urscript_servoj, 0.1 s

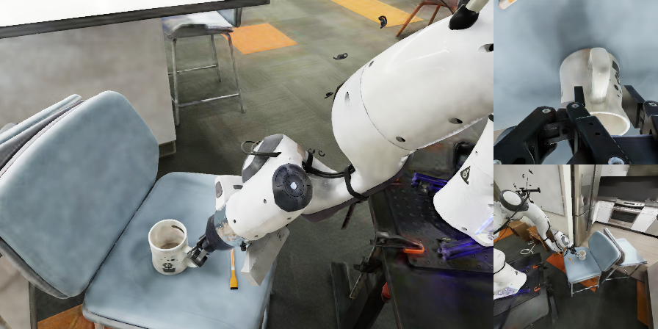R joints 57 55 -45 -124 -42 193 100, 591 115 116, 48 -23 -85, 42 91 0, 40. Camera 480 529 749, 3 -74 -67, -100 -8 4
servoj([0.9896, 0.9670, -0.7925, -2.1718, -0.7365, 3.3667, 1.7370])
rq_move(140)

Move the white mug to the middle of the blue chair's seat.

servoj([0.9263, 1.0518, -0.7530, -2.0798, -0.7171, 3.3758, 1.7391])
rq_move(139)
